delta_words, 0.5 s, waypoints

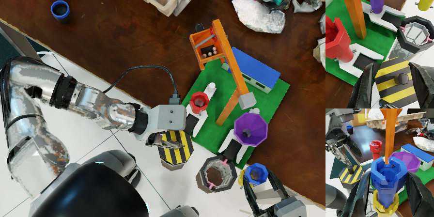R 183 818 61, -40 11 91, 92 3 40, 40. L 40 901 159, 80 58 -12, -10 -7 -99, 43. Camera 987, 0 97 24, 100 0 0

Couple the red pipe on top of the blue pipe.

R left 54 down 2 away 11 tipaway 1 cw 7 close 40 L left 6 up 23 away 86 tipnear 1 cw 14 tipright 22 open 21
